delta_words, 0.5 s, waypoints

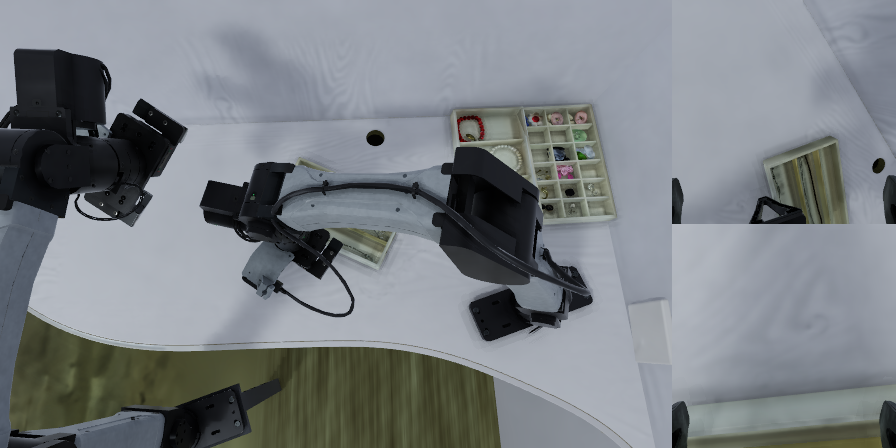R -95 692 165, 1 100 0, -84 1 55, 97. L -267 510 240, 2 91 42, 56 -36 75, 98. Camera 749, -5 96 28, 100 5 0

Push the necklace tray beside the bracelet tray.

R right 16 up 21 away 22 tipaway 1 ccw 4 tipleft 2 open 1 L up 1 away 2 tipaway 0 open 1
